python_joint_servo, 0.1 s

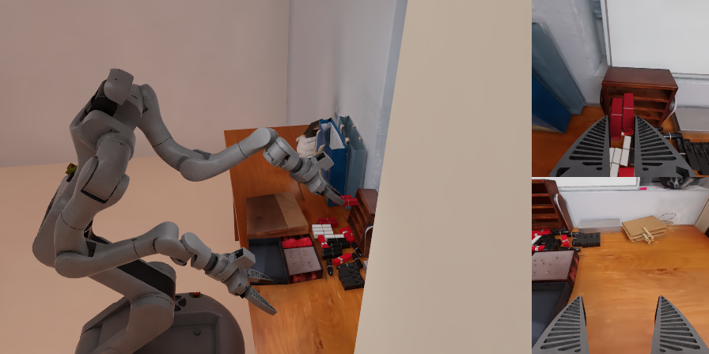R joints -88 0 0 -146 0 -60 -1, 425 -228 88, 74 0 -67, 0 -100 0, 119. L joints 24 -13 6 -96 -28 75 48, 713 126 193, 69 11 -71, 14 -99 -2, 40. Base. Camera 295 -1362 1328, 8 82 -56, 100 -10 0
right.servo_j([-1.544, 0.004, -0.008, -2.551, -0.002, -1.044, -0.009])
right.gripper.move(0.119)
left.servo_j([0.419, -0.223, 0.109, -1.678, -0.483, 1.308, 0.830])
left.gripper.move(0.040)
base.move(0.000, 0.000, 0.000)

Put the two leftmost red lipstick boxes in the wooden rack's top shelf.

left.servo_j([0.407, -0.218, 0.110, -1.652, -0.481, 1.294, 0.824])
left.gripper.move(0.035)
